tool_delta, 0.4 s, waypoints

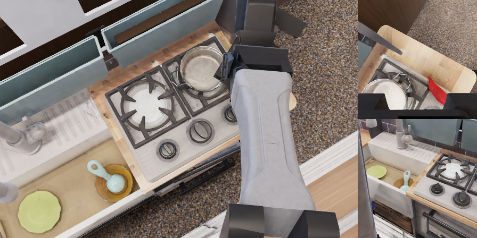R 106 688 245, 14 90 41, 86 10 -50, 26. Camera 767, 0 97 24, 100 0 0

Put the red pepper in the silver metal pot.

R509539481513494440506
